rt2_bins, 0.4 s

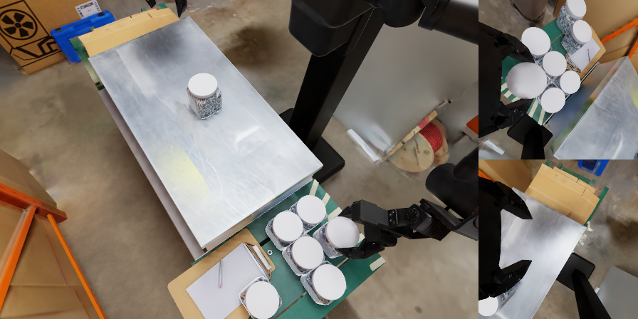R 330 -341 323, 0 0 -100, -50 87 0, 102. L 283 533 143, 29 -29 -91, -71 -70 0, 89. Camera 619 487 929, -26 -36 -90, -82 57 2

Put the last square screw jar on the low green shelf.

0 128 128 128 128 128 128 0 133 121 98 128 128 128 86
